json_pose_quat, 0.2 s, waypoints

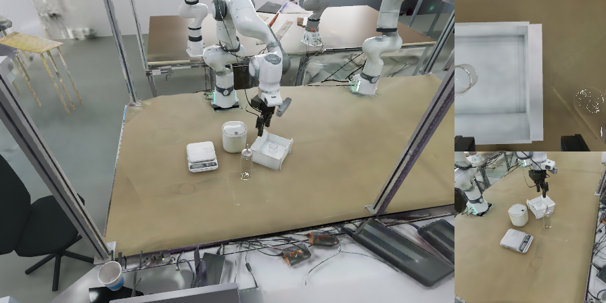R 593 86 221, 1 -1 -100, 77 -64 1, 64. Camera 1590 -277 1051, -72 13 -68, 18 98 0
{"arm": {"position": [0.593, 0.086, 0.221], "rotation": [0.007, 0.907, 0.422, 0.000], "gripper": 0.064}}

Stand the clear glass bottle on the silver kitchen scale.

{"arm": {"position": [0.628, 0.044, 0.250], "rotation": [0.002, 0.905, 0.424, -0.002]}}
